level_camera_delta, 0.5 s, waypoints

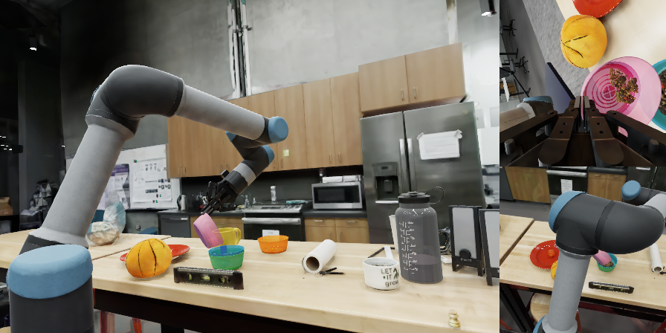R -145 86 935, -72 62 -30, 57 78 24, 3. Camera 274, 0 -5 100, 100 8 0

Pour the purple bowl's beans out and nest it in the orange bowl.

R525507511489500526497
